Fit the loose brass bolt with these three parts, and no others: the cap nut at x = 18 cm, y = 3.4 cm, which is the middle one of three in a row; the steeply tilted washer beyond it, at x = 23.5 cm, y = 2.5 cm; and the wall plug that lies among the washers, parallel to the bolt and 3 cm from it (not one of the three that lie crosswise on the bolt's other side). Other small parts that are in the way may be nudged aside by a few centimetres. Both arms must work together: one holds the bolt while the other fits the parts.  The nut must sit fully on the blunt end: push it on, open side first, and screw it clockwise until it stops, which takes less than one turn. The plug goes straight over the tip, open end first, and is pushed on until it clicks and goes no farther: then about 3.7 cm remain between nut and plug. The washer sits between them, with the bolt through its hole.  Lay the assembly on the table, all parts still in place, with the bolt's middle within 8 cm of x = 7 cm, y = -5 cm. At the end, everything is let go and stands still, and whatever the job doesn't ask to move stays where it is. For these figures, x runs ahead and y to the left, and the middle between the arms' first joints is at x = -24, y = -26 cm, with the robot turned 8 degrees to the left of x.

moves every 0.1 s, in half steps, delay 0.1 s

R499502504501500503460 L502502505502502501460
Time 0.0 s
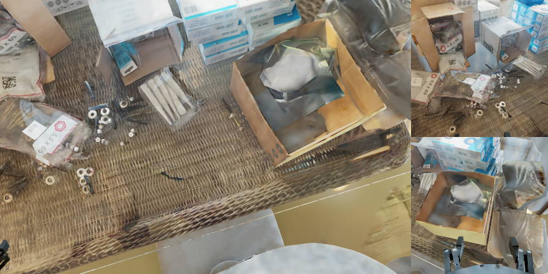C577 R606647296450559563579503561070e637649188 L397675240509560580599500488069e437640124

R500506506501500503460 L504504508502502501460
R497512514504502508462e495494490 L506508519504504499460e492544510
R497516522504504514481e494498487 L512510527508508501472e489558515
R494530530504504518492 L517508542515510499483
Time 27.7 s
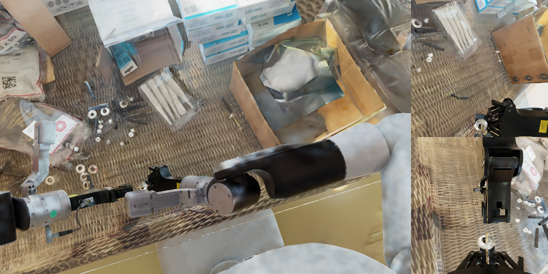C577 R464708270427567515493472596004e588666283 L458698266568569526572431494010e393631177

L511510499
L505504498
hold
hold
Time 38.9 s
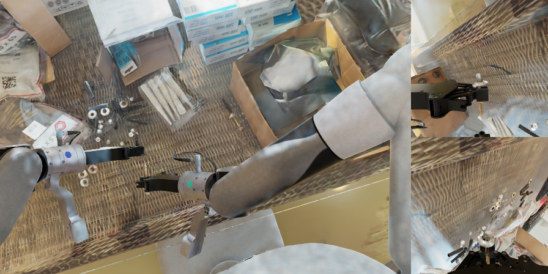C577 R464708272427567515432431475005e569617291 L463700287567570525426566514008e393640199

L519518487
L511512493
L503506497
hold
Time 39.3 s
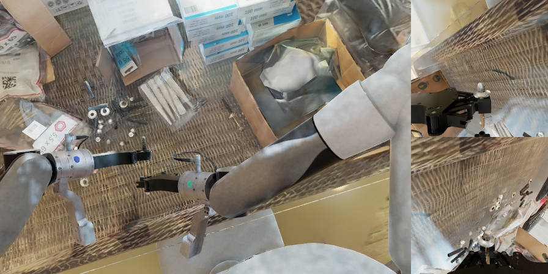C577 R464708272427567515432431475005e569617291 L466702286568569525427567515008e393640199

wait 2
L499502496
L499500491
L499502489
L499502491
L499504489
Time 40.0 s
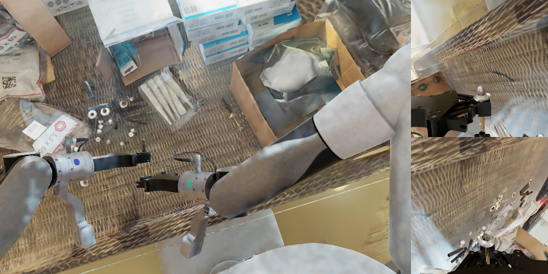C577 R464708272427567515432431475005e569617291 L466703285568569525427567515008e393640198

L501504490
L500502494
hold
hold
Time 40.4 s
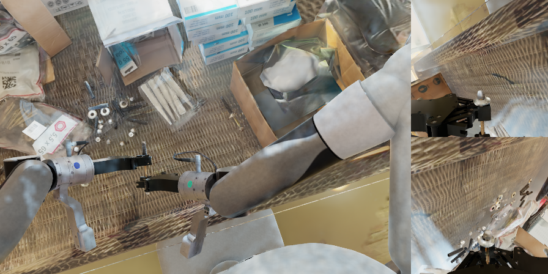C577 R464708272427567515432431475005e569617291 L466703283568569525427567515008e393640196

hold
L501502492
L501504484
L503506480
L503506480
L502506482
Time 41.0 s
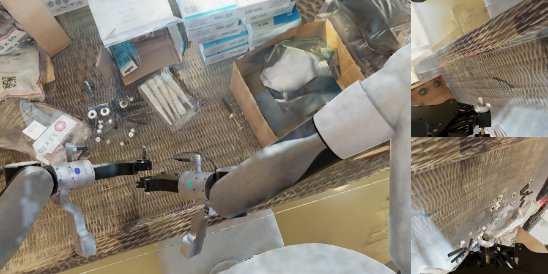C577 R464708272427567515432431475005e569617291 L466704280568569525427566515008e392639194

L499506483
L501506485
L504504489
L503500499
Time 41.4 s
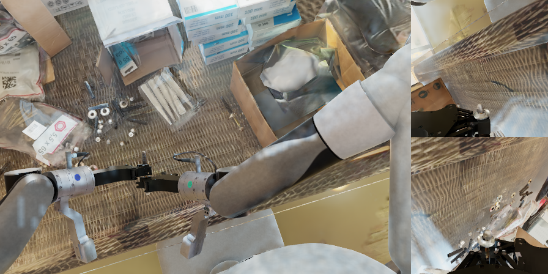C577 R464708272427567514432431475005e569617291 L466705278568569526427566515007e392639192

L501498503
L501498503
hold
hold
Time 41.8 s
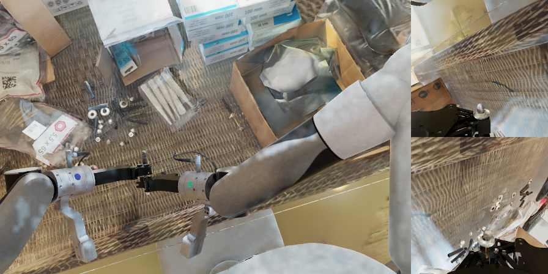C577 R464708272427567514432431475005e569617291 L466705278568569525427567515008e392639192

hold
L500498500500500500514
L498496499500500500514
L488488498500500500512
L478482497
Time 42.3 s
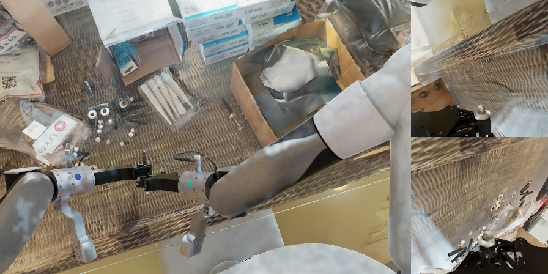C577 R464708272427567515432431475005e569617291 L466704278568569525427567515019e392639192

L453476501504498499500
L433474505508496501500
R500510500494502494496 L409478513510494501500
R500518500490506486496 L397480518513494500500
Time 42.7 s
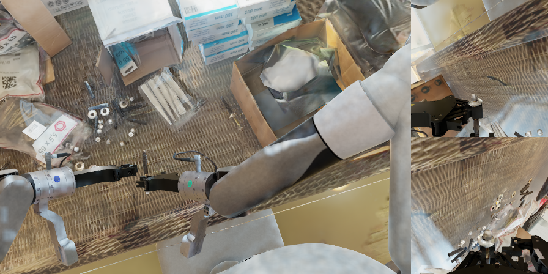C577 R464709272428568514431432476005e568617291 L456700278568568527427567517021e392636187

R496534505484514471496 L396484520515492501500
R495552502477518461496e452524498 L401484519514492503500
R488556504474518457496e444538498 L420488517510494501500
R489560501472520457496 L438490515508496501500
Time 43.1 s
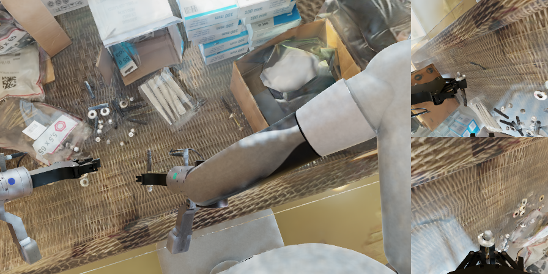C577 R465717275448585512415448493005e562619290 L437697281567565535427565520021e392634182

R487550500479516468496 L467494510
R490544499484510478496 L488496504
R495536496491504489496e482546498 L497498501
R496530494e497546503
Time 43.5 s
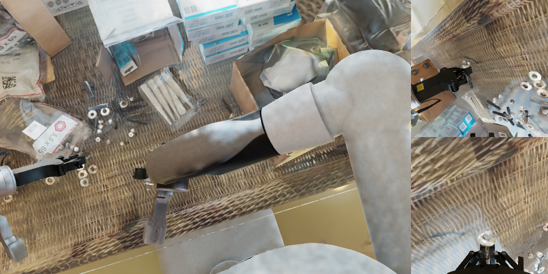C577 R464727276468595504406468508005e553625289 L431696282567564538426564521021e392634182

R499524491
R499518497
R501510498
R501504496e502512501
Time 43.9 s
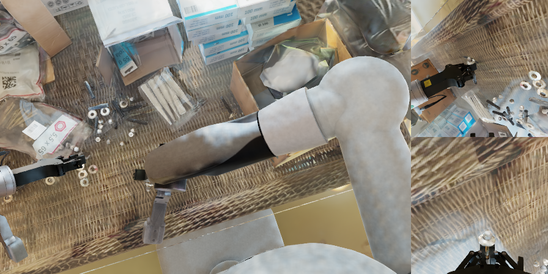C577 R463731275469595503405469508005e552631289 L431696282567564538426564521021e392634182

R499502496
R499502496
hold
hold
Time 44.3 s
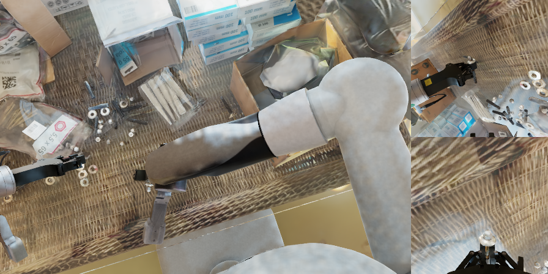C577 R463731275469595503405469508005e553632289 L431696282567564538426564521021e392634182

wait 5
R500500500500500500514
R500500500500500500514
R500500500500500500512
hold
hold
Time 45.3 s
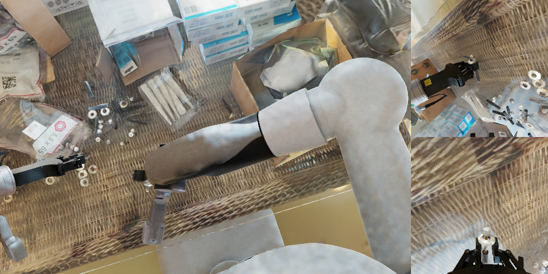C577 R463731275468595503406468508016e553632289 L431696282567564538426564521021e392634182

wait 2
R504496499
R506490500
R513474500
R515458501501500504500
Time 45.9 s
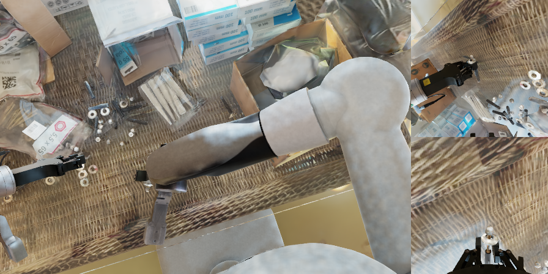C577 R464731275469595502405469508017e553632290 L431696282567564538426564521021e392634182

R528444505498500518500e583496518
R544438509497502528500e623502518
R561442512494504536500
R565444514495502539500
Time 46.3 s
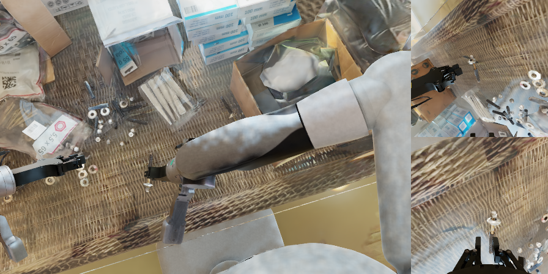C577 R472721275457590501410457508018e571630292 L431696282567564538426564521021e392634182

R558456516495502532500
R544466513498502525500
R521480507500502513500
R507490504e521512494
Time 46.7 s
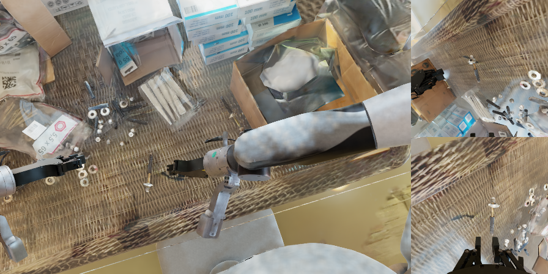C577 R482713277440580499420440511018e594630290 L431696282567564538426564521021e392634182

R496492501e507510498
R496494501
R496494501
R496494501
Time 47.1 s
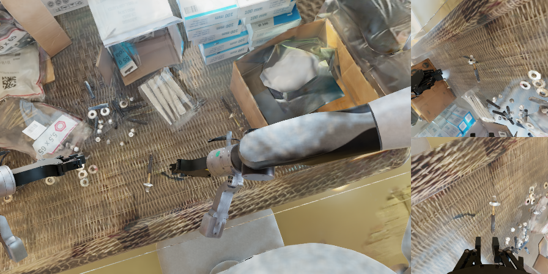C577 R483713277440580499421440511018e596631289 L431696282567564538426564521021e392634182

R496494501
R497496501
hold
hold
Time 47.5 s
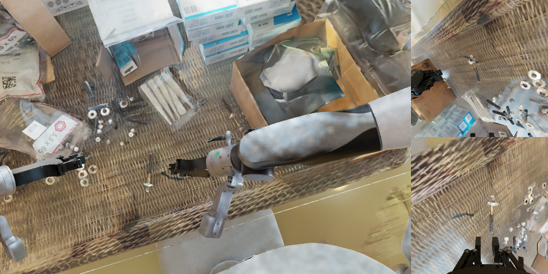C577 R483712277439579499421440511018e596631289 L431696282567564538426564521021e392634182

hold
hold
hold
hold
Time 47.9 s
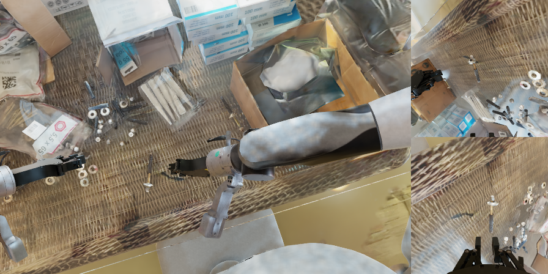C577 R483712277439579499421439511018e596631289 L431696282567564538426564521021e392634182

hold
hold
hold
hold
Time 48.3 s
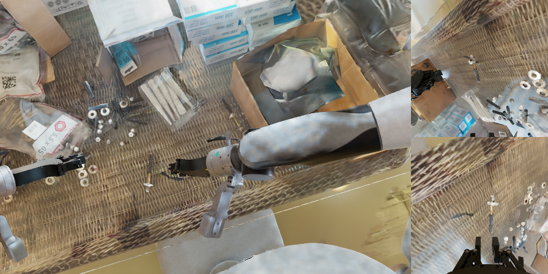C577 R483712277439579499421439511018e596631289 L431696282567564538426564521021e392634182

hold
hold
hold
hold
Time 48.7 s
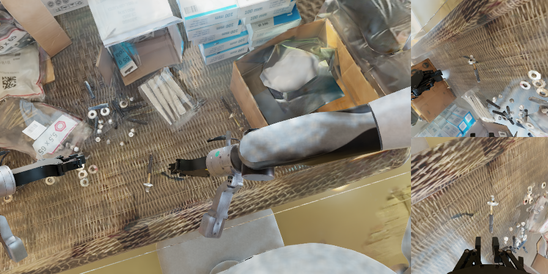C577 R483712277439579499421439511018e596631289 L431696282567564538426564521021e392634182

done
